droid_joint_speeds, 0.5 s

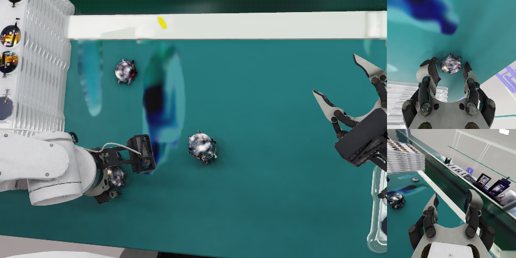R joints -33 1 -8 -113 -47 8 -44, 377 -253 252, 73 68 -1, 64 -68 36, 66. L joints 9 -51 34 -115 27 17 -55, 219 157 14, 0 0 -100, -95 -32 0, 55. Camera 199 -178 859, 15 20 -97, 8 -98 -19

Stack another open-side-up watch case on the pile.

[0.00, 0.00, 0.00, 0.00, 0.00, 0.00, 0.00, 0.45, -0.01, 0.00, -0.01, 0.01, -0.02, -0.03, 0.00, 1.00]
